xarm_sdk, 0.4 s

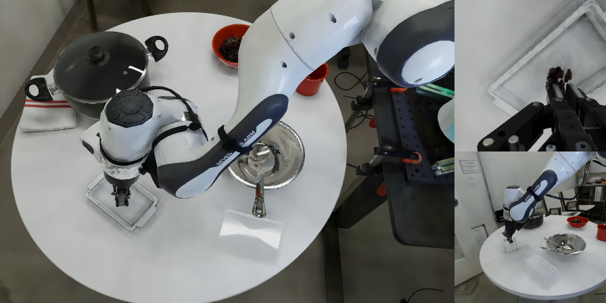R 807 200 52, 29 7 -96, -24 97 0, 12. Camera 539 467 814, 3 -46 -89, -100 -7 1
arm.set_servo_cartesian([806.6, 199.8, 51.7, 179.8, 17.1, -166.3])
arm.set_gripper_position(113)

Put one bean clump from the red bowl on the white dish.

arm.set_servo_cartesian([807.2, 199.9, 52.6, 179.9, 17.2, -166.3])
arm.set_gripper_position(380)
